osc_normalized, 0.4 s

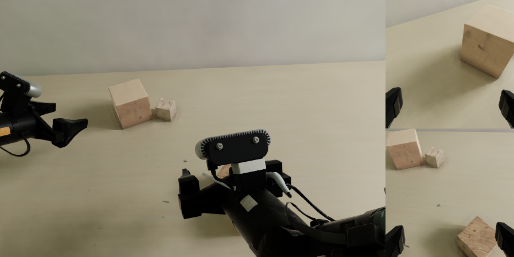R 250 -56 120, 80 26 -55, 25 -96 -8, 99. L 436 274 74, 75 -44 -50, -51 -86 -1, 99. Camera 12 -21 482, 68 1 -73, -1 -100 -2

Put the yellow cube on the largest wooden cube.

[-0.094, -0.247, -0.034, -0.055, -0.001, -0.104, -0.99, -0.077, 0.060, 0.032, 0.000, 0.000, 0.000, -1.00]
